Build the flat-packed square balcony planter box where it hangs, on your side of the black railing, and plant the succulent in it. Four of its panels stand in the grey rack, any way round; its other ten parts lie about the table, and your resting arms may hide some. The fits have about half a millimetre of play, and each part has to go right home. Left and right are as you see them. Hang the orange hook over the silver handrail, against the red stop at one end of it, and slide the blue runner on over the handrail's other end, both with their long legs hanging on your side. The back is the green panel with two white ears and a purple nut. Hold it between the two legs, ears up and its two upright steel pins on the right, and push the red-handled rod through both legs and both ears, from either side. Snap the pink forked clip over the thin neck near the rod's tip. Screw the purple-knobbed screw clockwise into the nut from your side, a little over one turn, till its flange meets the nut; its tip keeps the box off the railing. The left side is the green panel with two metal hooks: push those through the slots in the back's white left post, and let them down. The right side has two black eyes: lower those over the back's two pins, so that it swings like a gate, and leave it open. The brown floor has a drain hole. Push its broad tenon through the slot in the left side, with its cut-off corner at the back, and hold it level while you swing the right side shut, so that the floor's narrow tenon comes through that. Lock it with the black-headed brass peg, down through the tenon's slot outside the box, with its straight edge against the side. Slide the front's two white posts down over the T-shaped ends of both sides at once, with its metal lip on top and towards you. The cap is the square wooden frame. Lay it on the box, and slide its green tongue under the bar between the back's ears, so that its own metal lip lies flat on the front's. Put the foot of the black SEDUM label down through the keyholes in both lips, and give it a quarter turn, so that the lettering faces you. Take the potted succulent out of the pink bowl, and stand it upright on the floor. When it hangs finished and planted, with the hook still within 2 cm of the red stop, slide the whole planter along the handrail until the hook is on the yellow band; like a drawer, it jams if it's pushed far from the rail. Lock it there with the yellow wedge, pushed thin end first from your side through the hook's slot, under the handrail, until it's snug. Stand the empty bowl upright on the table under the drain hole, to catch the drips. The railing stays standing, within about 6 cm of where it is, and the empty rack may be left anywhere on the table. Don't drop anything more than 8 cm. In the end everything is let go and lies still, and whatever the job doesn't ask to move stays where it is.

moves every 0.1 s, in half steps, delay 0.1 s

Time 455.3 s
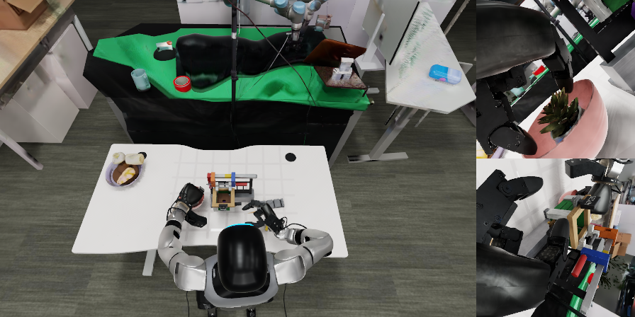C555 R512740353403520485479469593045e571714318 L446763383468586540424501436068e443718315

L506502501
L504500501
hold
hold
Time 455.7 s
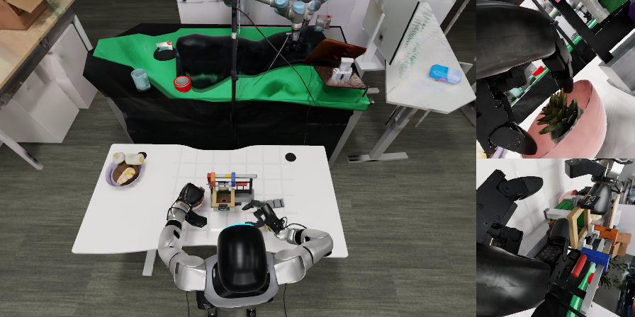C555 R512740353403520485479469593045e571714318 L447763383468585541423501436068e443718315

L500500500500502502460
L500500500500502502460
L500500500500500502460
L500500500500500500460
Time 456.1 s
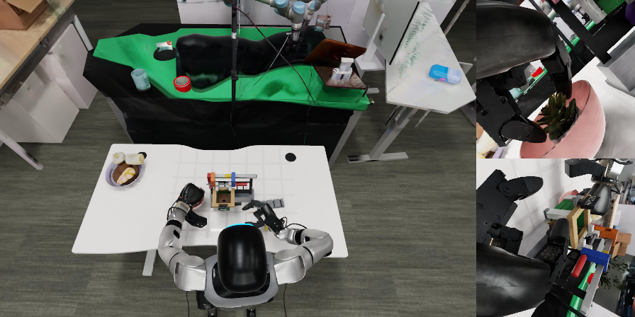C555 R512740353403520485479469593045e571714318 L447763383467585541422500437043e443718315

L500500500500500500464
L500500500500500500464
L500500500500500500464
L498490500
L498482500500496498490
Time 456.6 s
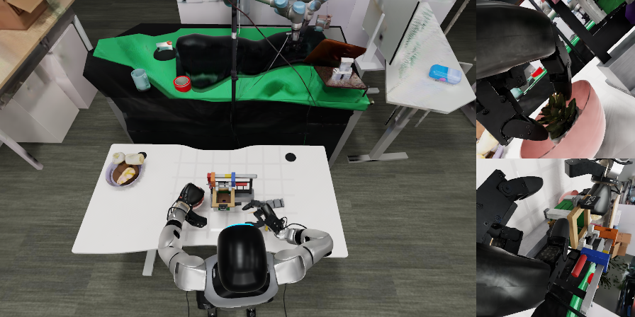C555 R512740353403520485479469593045e571714318 L447763383467585541422500437040e443717315

L500462500
L502448500
L502438500
L508436500
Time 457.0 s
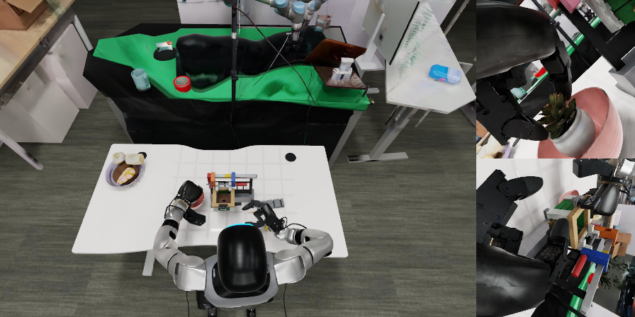C555 R512740353403520485479469593045e571714318 L446756383465585540423499436040e439715313

L508436498
L506436499
L506454501
L504476501
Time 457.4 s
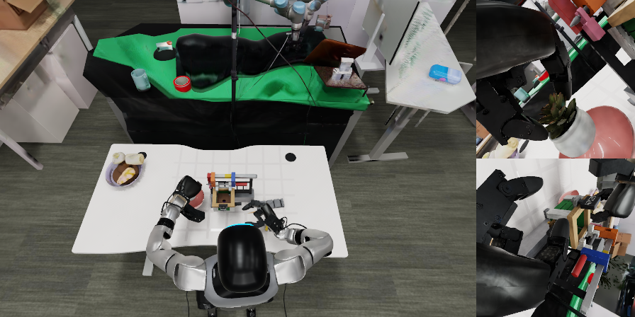C555 R512740353403520485479469593045e571714318 L446746383466585539423498436040e435712311

L503486503503500495490
L499488504
L499490504
L499490504
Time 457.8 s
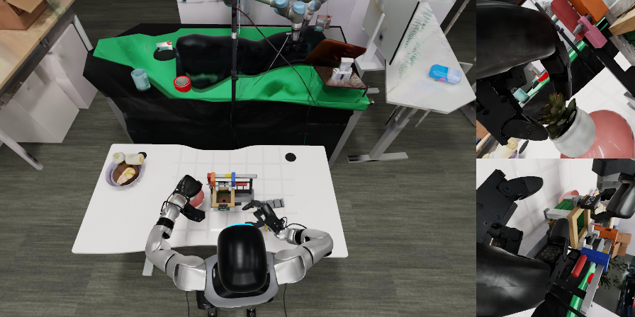C555 R512740353403520485479469593045e571714318 L447745382467586539423499437040e435711311

L499492504
L499494502
L500496502
hold
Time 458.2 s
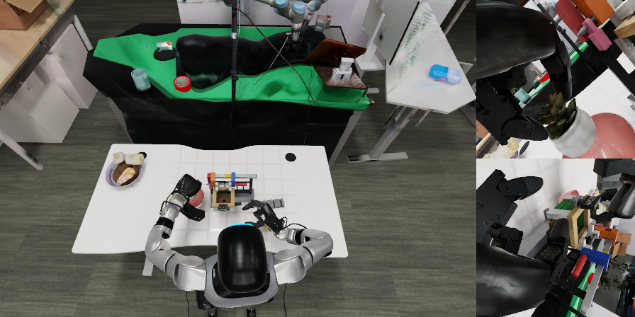C555 R512740353403520485479469593046e571713318 L446744383467586540423500436040e434711311

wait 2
R503496514501504496500 L510472489500504500490
R506492527502508491500 L518446479500506500490
R508488535502510489500 L526430471502510500490
R509486541502514491500 L534434468500512498490
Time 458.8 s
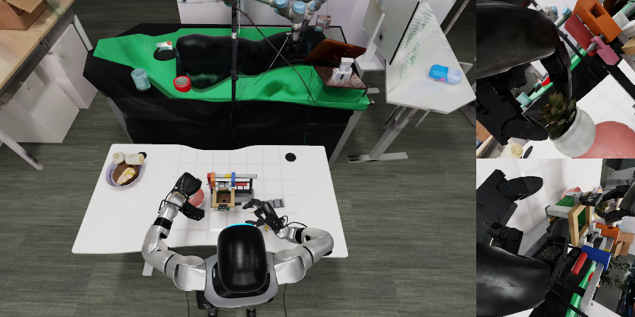C555 R512740355404524487480469593046e572712319 L448737381468585542422501438040e432709309

R509484541502514491500 L535434467498512499490
R508484543502514489500 L538434469497512497490
R505488530503510493500 L526458480498508499490
R504492516501506498500 L530458481500510498490
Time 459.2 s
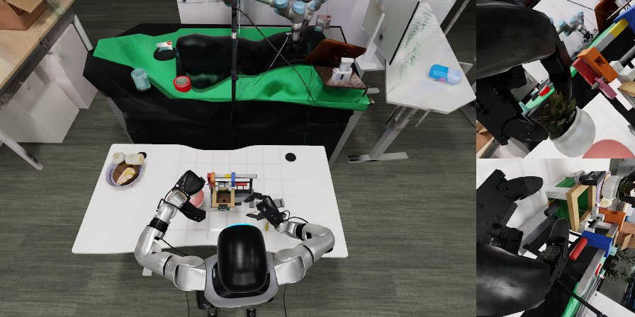C555 R513738361405530494484469594046e572710320 L453726377471585544418501443040e429705307

R502494508 L534452478500510500490
R501494506 L545440471500514500490
R501494506 L558452474500518498490
R501494506 L566466476500520498490
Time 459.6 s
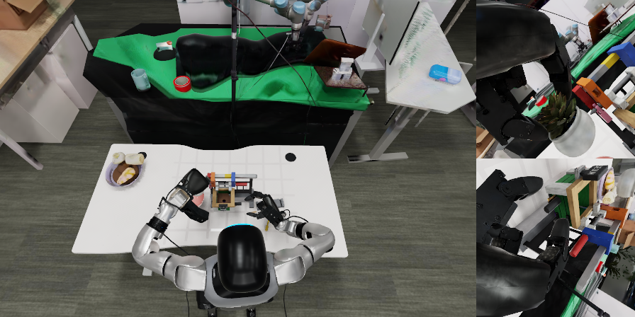C555 R514738362405531495485469594046e572709320 L460716373475585546413502450040e429702307

R501494504 L569478480500520498490
R500496502 L569504488500518500490
L563526496500516500490
L552536502499512502490
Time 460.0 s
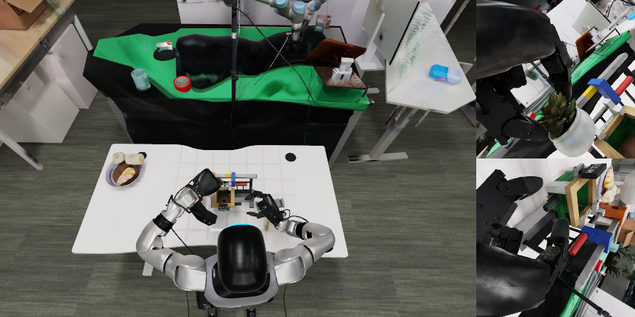C555 R514737362405531496486469594046e572709320 L475713370484585550407504464040e431703312

L538530504500508502490
L528528506500506500490
L518528506
L514526507499502502490
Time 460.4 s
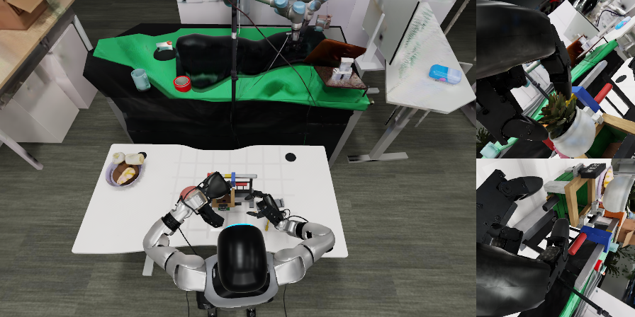C555 R514737362405530496486469594046e572709320 L481717370487585552405504469040e434706314

L512524506
L510522506499502502490
L509518504
L509518504
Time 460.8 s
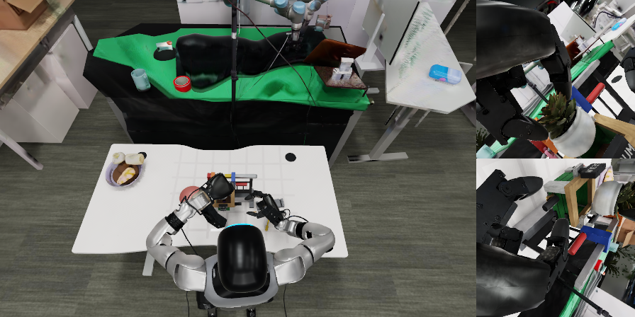C555 R514737362405530496486469594046e572709320 L484720371487585552404504471040e436707315

L511518504500502500490
L507516504
L501512504
L498510500
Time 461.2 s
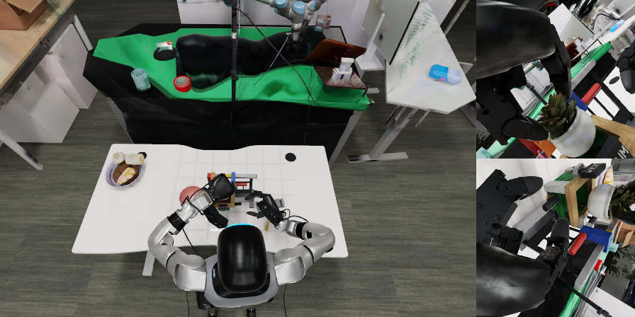C555 R514737362405530496486469594046e572709320 L485721371488584552404504472040e437708316

L500508500
L500508500
L498508500
L498506500
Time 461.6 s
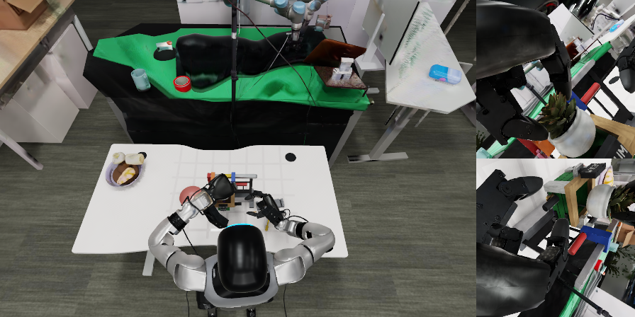C555 R514737362405530496486469594046e572709320 L485722371488584552404504472040e437709316

hold
hold
hold
L500508500
L500516500
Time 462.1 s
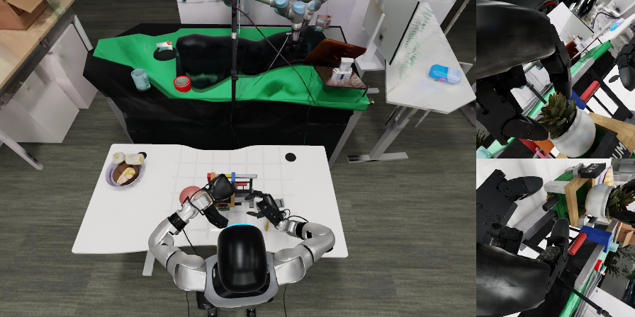C555 R514737362405530496486469594046e572709320 L485723371488585552404504472040e437709316

L500522500
L500522500
L500520502
L500520502
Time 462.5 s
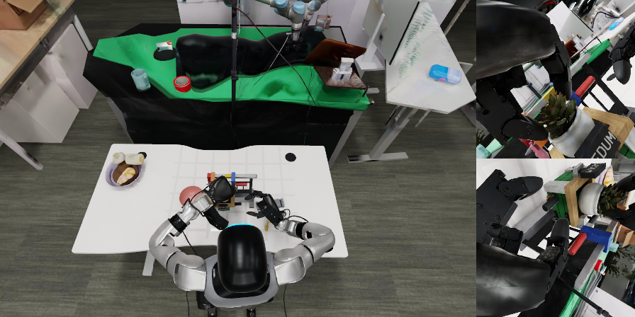C555 R514737362405530496486469594046e572709320 L485726371488585552404504472040e437710315

L500522502
L500524500
L500522500
L500520502
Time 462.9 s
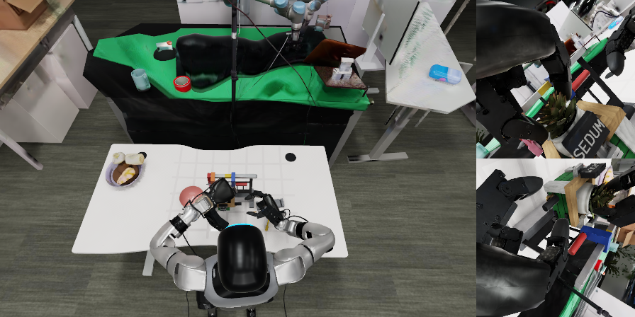C555 R514737362405530496486469594046e572709320 L485731371488585552404504471040e438712314

L500518502
L500516500
L500516500
L502516500
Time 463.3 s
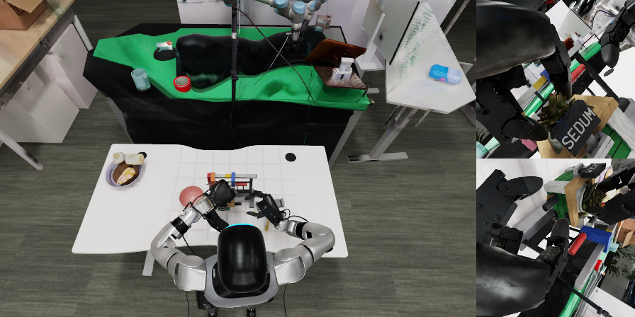C555 R514737362405530496486469594046e572709320 L485734372488585552404504471040e438713314

L502512500
L502506500
hold
hold
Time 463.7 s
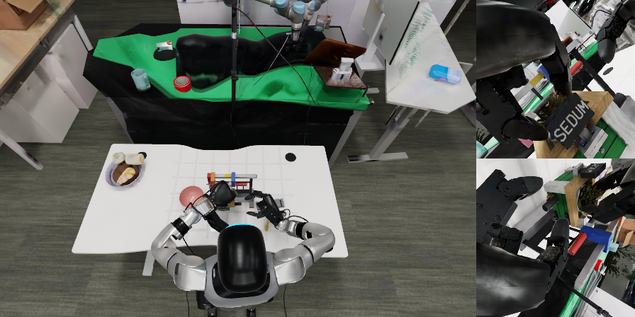C555 R514737362405530496486469594046e572709320 L485736372488585552404503471040e439714313

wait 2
L502500500500500500529
L502500500502500500529
L502500500502500500525
L500500498500500500516
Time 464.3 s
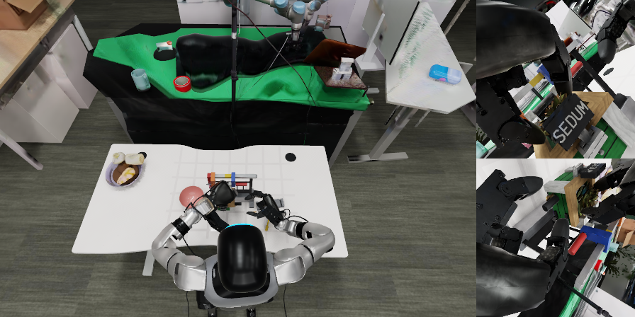C555 R514737362405530496486469594046e572709320 L485735372488584552404504471050e439714313

L501500498498502500511
L500502498498500500508
L500502498500500500506
L498500500500500500506
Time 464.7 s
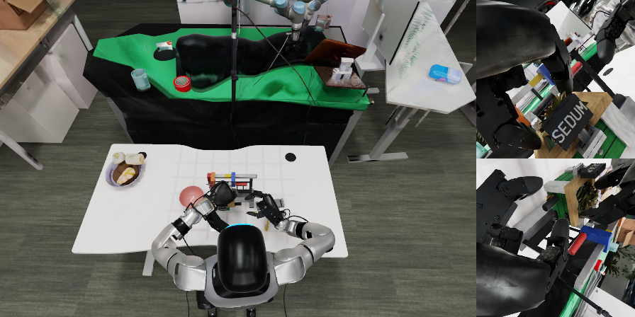C555 R514737362405530496486469594046e572709320 L485736372488584552404504472058e439714313

L498500500500500500505
L500500500500500500505
L501488494500500500505
L502478489500500500505
L505462478
L508450473
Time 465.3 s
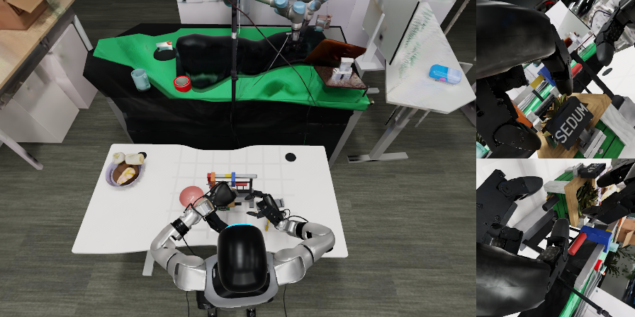C555 R514737362405530496486469594046e572709320 L485734370487585552404503472059e438714313

L506460482
L504480491
L500492500
L499494502
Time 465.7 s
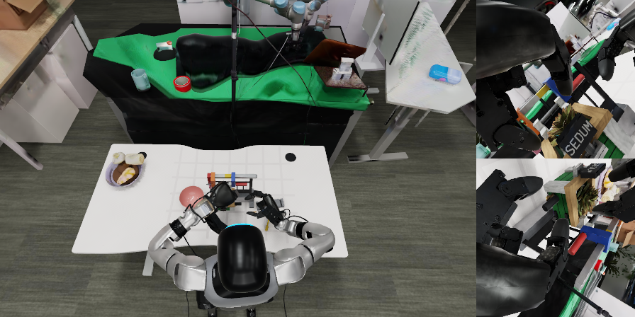C555 R514737362405530496486469594046e572709320 L486729367488585552404503472059e437713312

L499496502
L499496502
L499496502
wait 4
L496488507494488493493
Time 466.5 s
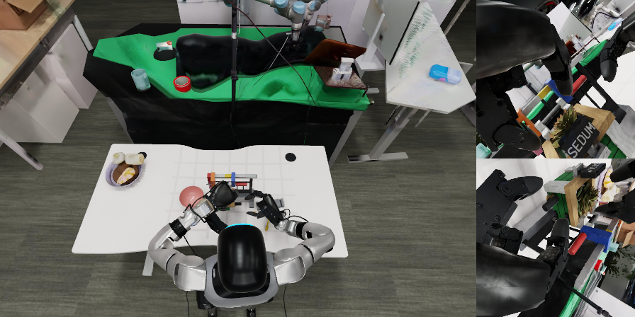C555 R514737362405530496486469594046e572709320 L486728367488584552404504471059e437713313

L491478514491476486493
L488472519487468478495
L486472520485466479500
L486472520485466479500
